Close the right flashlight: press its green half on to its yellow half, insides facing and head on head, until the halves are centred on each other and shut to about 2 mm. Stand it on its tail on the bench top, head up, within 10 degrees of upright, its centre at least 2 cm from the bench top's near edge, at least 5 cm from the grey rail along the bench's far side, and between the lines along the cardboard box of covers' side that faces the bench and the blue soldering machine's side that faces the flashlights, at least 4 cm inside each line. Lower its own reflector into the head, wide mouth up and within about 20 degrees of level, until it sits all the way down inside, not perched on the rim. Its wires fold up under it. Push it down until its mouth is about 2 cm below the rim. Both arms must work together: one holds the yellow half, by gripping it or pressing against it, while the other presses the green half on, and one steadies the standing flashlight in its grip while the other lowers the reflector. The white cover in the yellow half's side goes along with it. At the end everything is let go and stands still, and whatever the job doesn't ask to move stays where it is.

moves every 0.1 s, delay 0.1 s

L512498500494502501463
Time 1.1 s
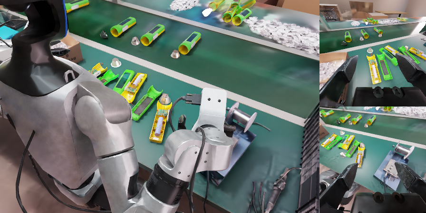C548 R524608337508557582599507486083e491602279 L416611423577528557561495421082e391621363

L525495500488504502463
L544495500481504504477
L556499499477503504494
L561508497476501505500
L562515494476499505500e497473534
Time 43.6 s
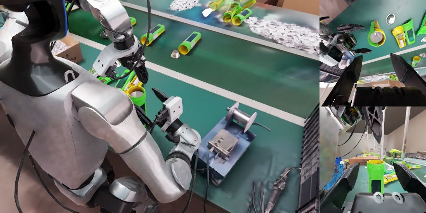C548 R486615365431468565568502573074e504609299 L483603370519597514443500582059e437549389

R501498500
hold
hold
hold
hold
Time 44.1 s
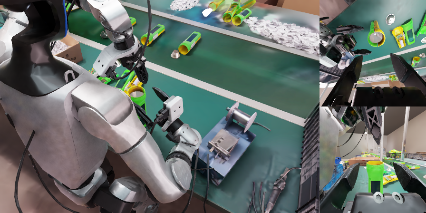C548 R487615365431468565569502573074e504609299 L483603370519597513443500582059e437549389

hold
hold
hold
hold
hold
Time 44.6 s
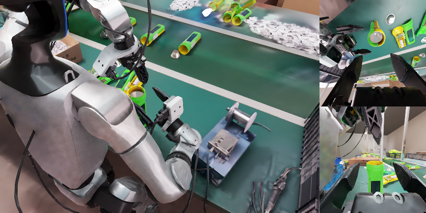C548 R487615365431468565569502573074e504609299 L483603370519597514443500582059e437549389

hold
hold
hold
hold
hold
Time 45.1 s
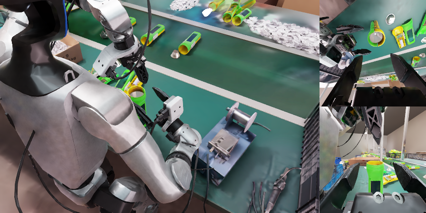C548 R487615365431468565569502573074e504609299 L483603370519597514443500582059e437549389

done
